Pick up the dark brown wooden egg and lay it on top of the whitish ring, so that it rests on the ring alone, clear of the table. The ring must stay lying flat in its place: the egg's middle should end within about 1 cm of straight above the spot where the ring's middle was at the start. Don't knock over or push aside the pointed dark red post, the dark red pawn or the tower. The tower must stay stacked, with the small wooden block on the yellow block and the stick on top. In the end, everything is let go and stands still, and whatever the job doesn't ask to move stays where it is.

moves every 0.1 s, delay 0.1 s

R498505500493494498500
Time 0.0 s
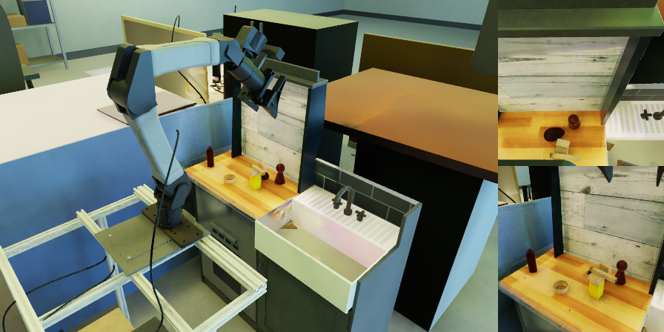C531 R514607501554569549568500427073

R496509499487487497500
R494516502479479495500
R490524506472473496500
R487534510467470497500
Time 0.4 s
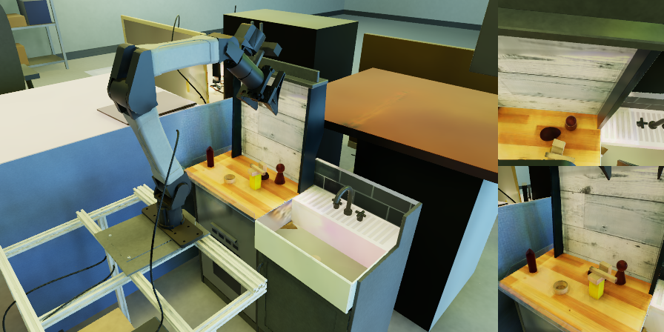C531 R514605503552568551575491435073

R487539508464469498500
R487539506463470498500
R488536506464470497500
R489535507465469496496
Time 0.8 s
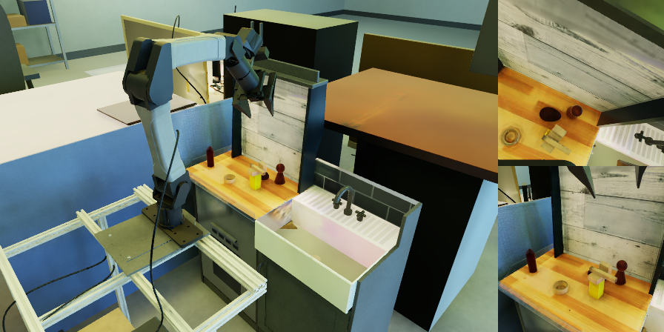C531 R510613510541579545590473465073

R489535506465469496500
R491537506465469496500
R492537507465469496500
R493539509465468495500
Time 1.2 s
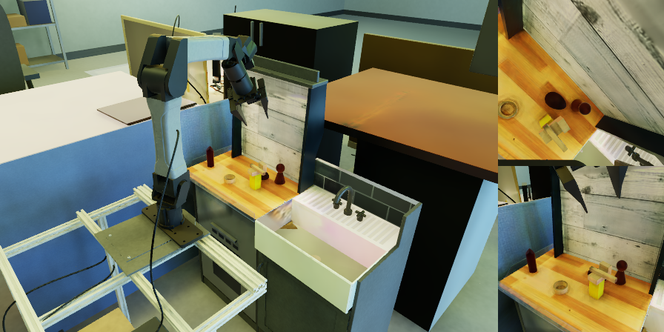C531 R507620516534587534593463502067

R493541510466468495500
R494544511467469494500
R496547513469470494500
R499551512473475495496
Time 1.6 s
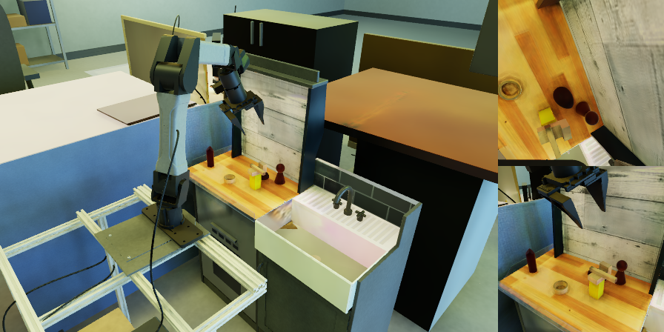C531 R505630523532593520584463540067

R501553512477479496500
R504549508483486498500
R505544506489491499500
R504536500491495500500
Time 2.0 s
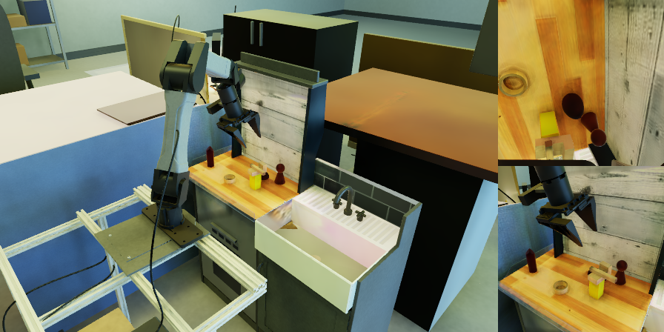C531 R504644527531595508574470560062

R502531494492497501500
R500527490491498501500
R499524489491498501500
R498523488491498501500
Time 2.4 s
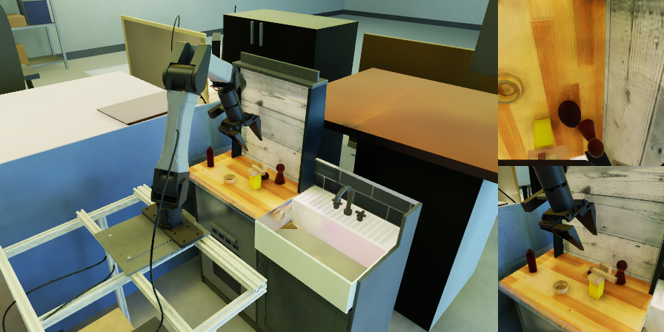C531 R505647529532594509573470562062

R498523488491498502500
R498523488491498502500
R498523488491498502500
R497521489492498502500
R498513492495499501500
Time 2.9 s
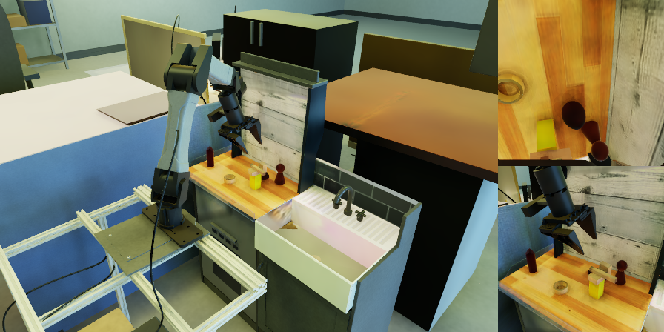C531 R505650527531595505572474564062

R500503497
R501498500
R501497501
R500497501
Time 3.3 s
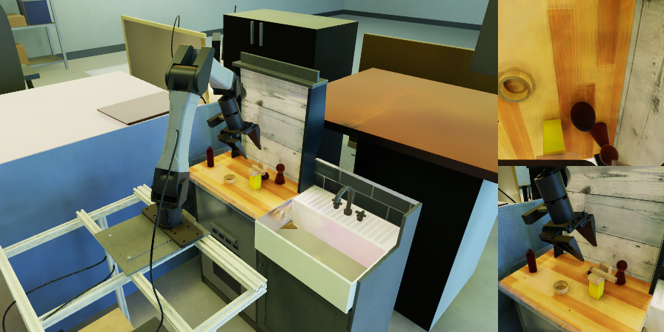C531 R505653526530595501572477566062

R500497501
R500498501
R500498501
R500498501
R500498501
R500498501
R500498501
R505505507503500498500
R510513514506500497500
R513526514506500497500
R514539510504499498500
R513547503500500499500
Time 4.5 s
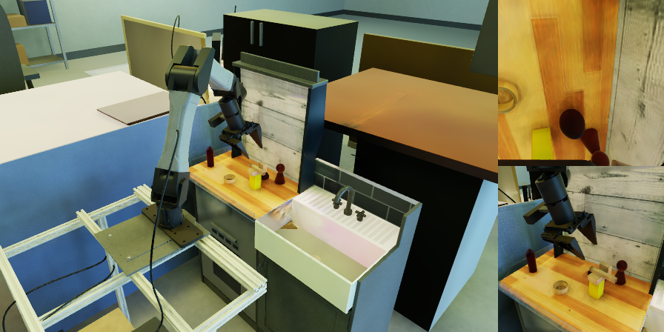C531 R506655530533594508571470564062

R512548498497500500500
R510540497497500501500
R508533497
R506526496497500501500
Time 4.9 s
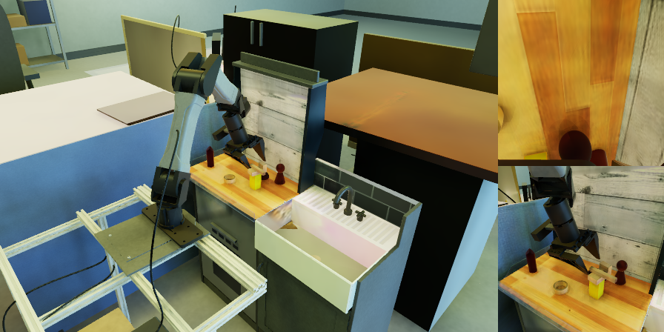C531 R509667529533594506571471564062

R504523494496500502500
R502518495496500502500
R502513496497500501500
R502509497
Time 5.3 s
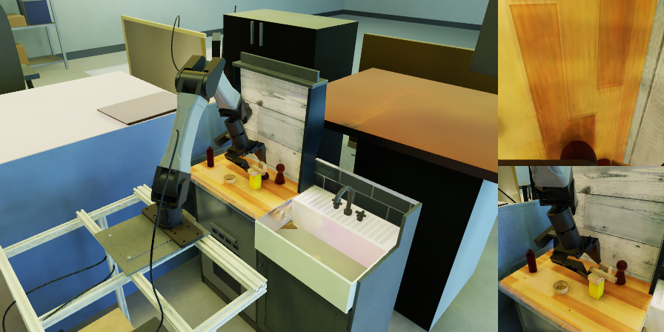C531 R510672528532595504571473565062

R502509497
R501509497498500501495
R501509496498500501495
R501508496498500501490
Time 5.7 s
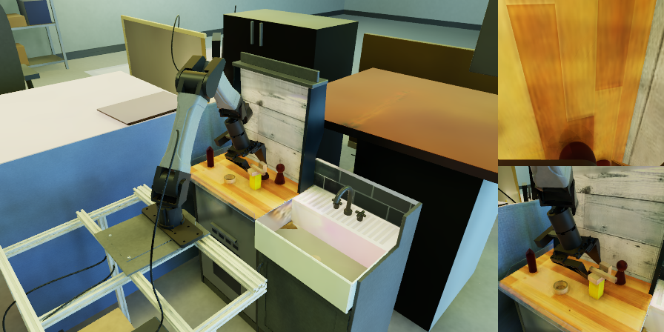C531 R510672528532595505571472565057

R500506497498500501490
R500503498499500501490
R499501500499500501490
R499500500500500501490
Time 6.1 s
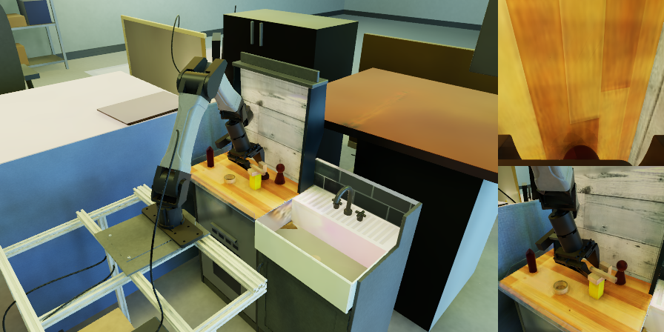C531 R511674527532595503571474565040

R499500500500500501490
R499500500500500501490
R499500500500500501495
R499500500500500500495
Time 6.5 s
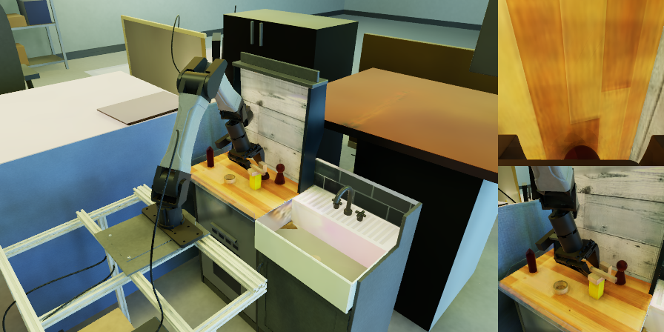C531 R511674527532595503571474565037

R499500500500500501495
R499500500500500501505
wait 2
R493496501499497502500
R487491502498494504500
R477483504499493505500
R469475504500493506500
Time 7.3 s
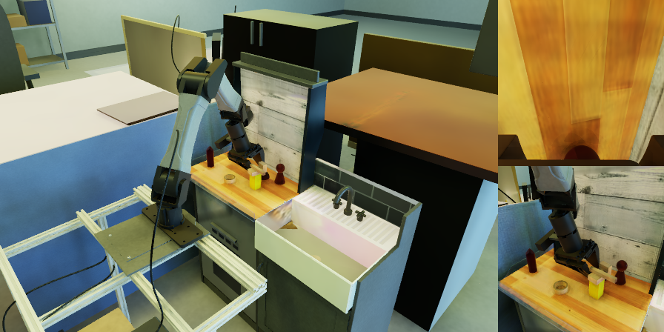C531 R510674527531595502571475566037

R458468504503497504500
R452461503506501502500
R451463499508506500500
R452469493509510499500
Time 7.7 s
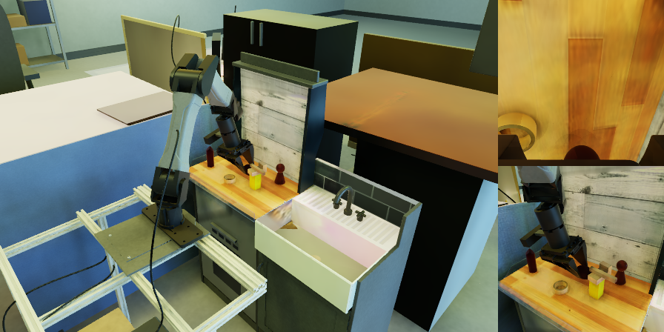C531 R499669528527596504568479570037

R460481489508509500500
R467490487507506500500
R479493488505503500500
R487494492505502500500
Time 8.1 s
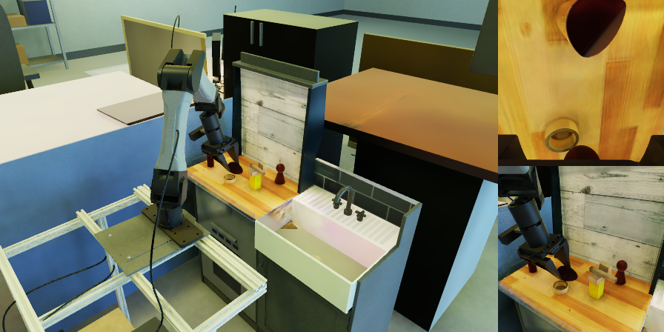C531 R487667524526597504571478567037

R494490501507501499500
R496487506509501499500
R497485510509501498500
R497485511509501498500
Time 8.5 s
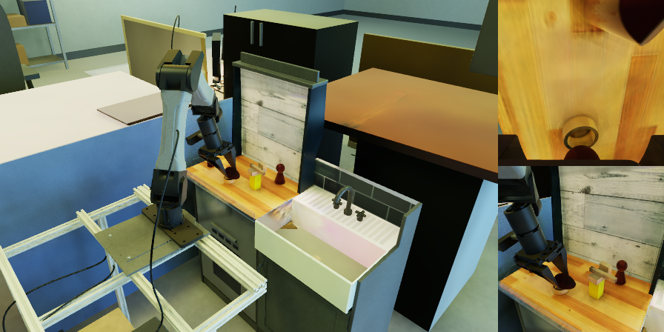C531 R485669520525597502571481567037

R497485511509501499500
R497485510508501499500
R497487509507501499500
R498492506505501499500
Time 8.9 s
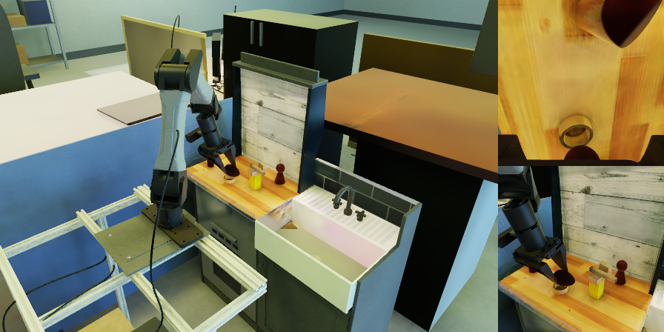C531 R485666522526596506571477566037

R499499501
R500502498
R500502497
hold
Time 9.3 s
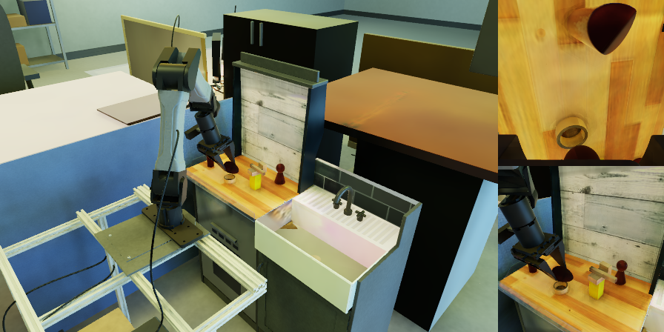C531 R484665523526596510572474565037

hold
R498504503
R496508506501501500500
R495512507
R496516507500500499500
R498518502
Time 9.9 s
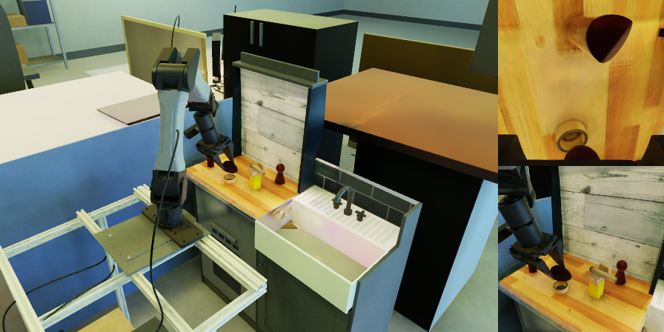C531 R483665525526596512572473564037

R499520497496499500500
R500519494495500500500
R501517494495500500500
R501515494495500500500
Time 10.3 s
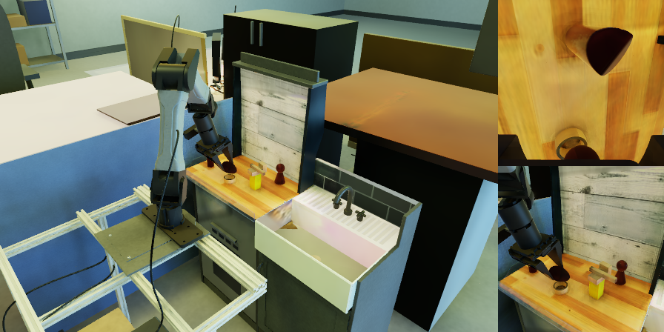C531 R483666526526596513572472564037

R501515495495500500500
R501514494495500500500
R501514495495500500500
R501511496496500500500
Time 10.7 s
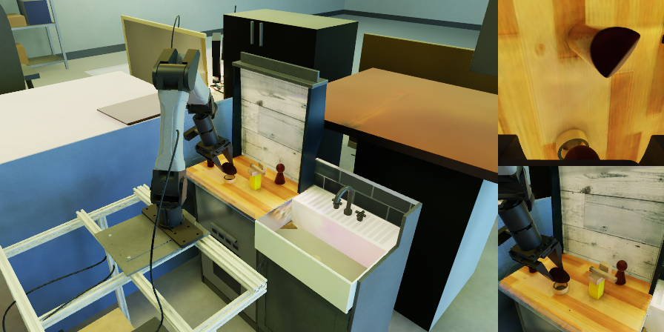C531 R482668525526596511572473564037

R501506498
hold
R502499501
R501499501
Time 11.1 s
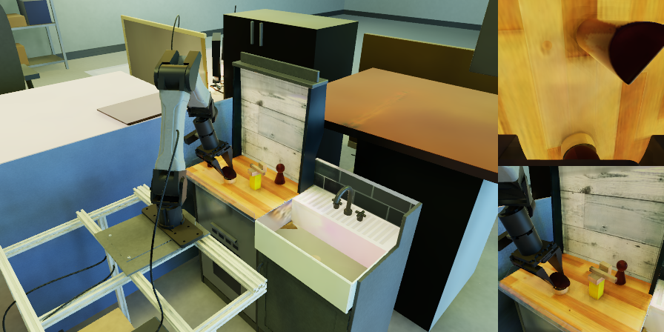C531 R482670524526596508572475565037

hold
hold
R501499501
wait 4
R501499501501500500527
R501499501500500500527
R500499501500500500519
hold
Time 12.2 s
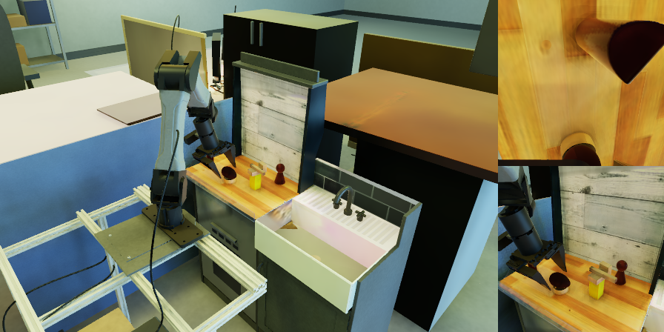C531 R483670524526596508572475565065

hold
hold
hold
hold
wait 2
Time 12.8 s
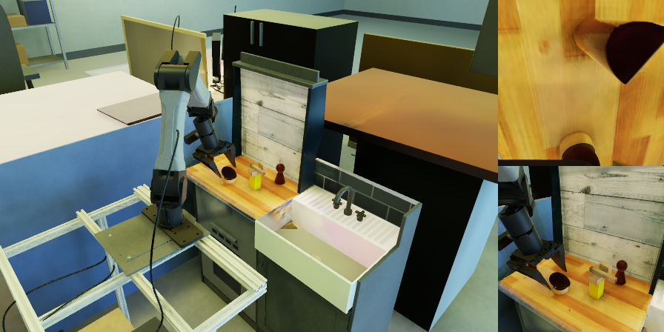C531 R483670525526596509572474565064

R498491491497500500500
R497483482495500501500
R495470476494501501500
R493456474496501501500
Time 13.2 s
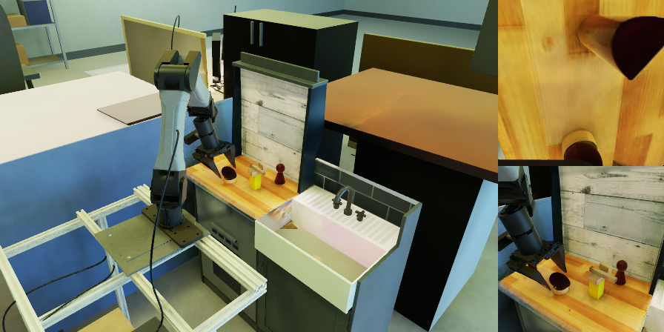C531 R482670523526596506572477565064

R491448477500501500500
R488447480503501500500
R488459486504500499500
R490471489503499500500
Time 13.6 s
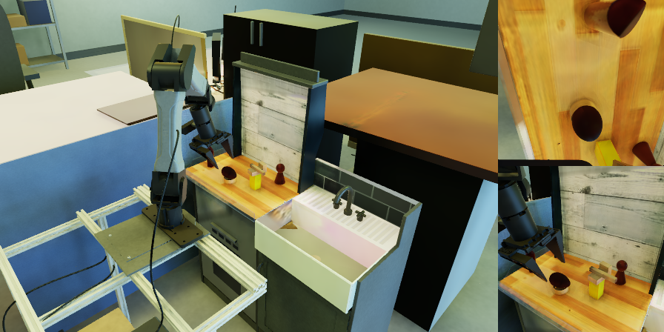C531 R481657519526596507572476565064

R493484491
R496490491
R497492491
R497492492
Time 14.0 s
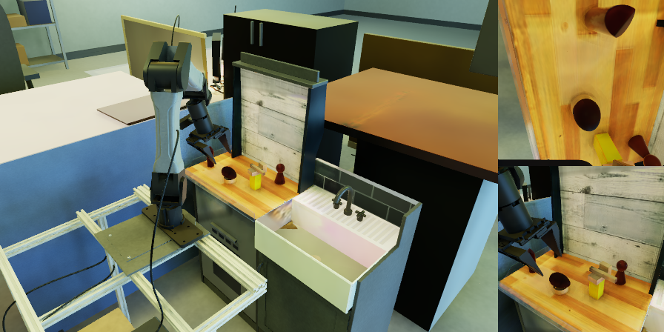C531 R479653518526596508571475565064

R497492493
R497492493
R497493494
R497496494
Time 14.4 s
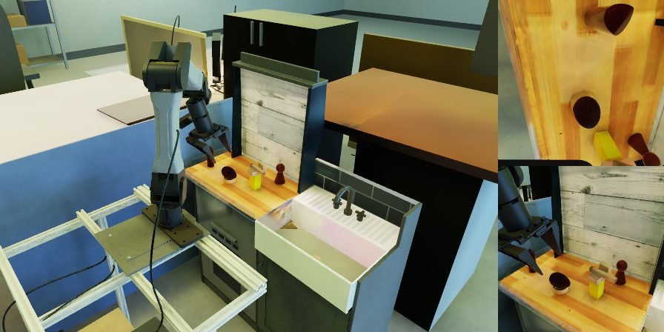C531 R479652518526596509571474565064

R498500495
R498504495
R499504496
R499503498
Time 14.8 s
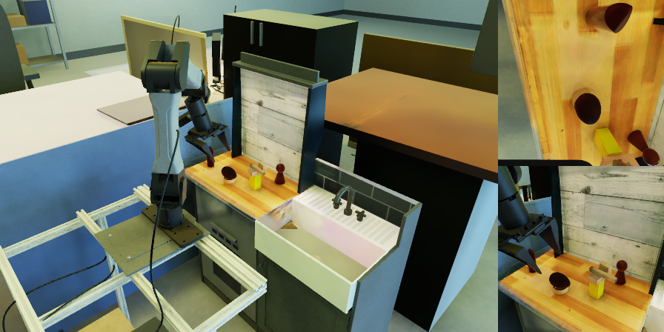C531 R479651516526596509572474565064

hold
hold
hold
hold
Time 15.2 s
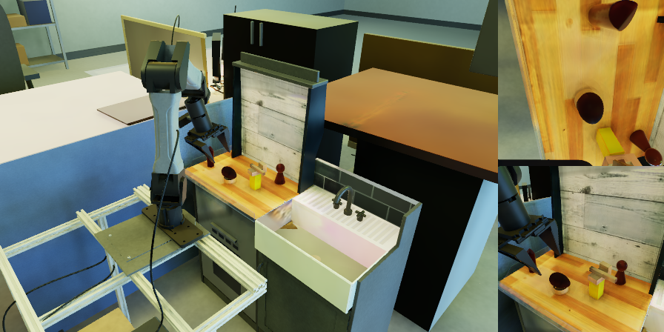C531 R479651516526596509572475565064

hold
hold
hold
hold
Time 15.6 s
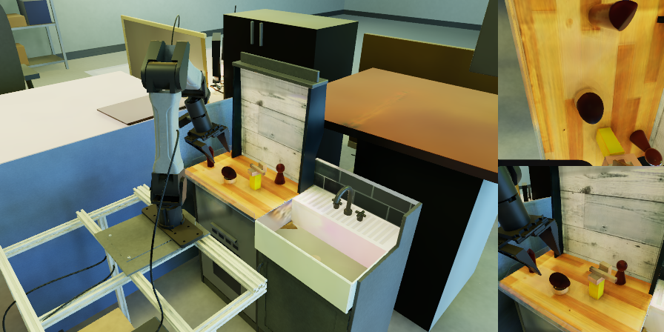C531 R479651516526596509572475565064

hold
hold
hold
hold
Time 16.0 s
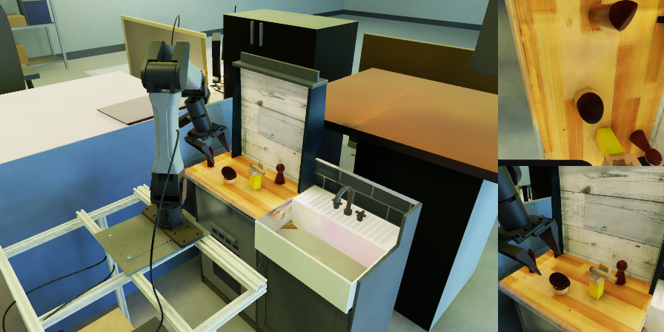C531 R479651516526596509572475565064

done
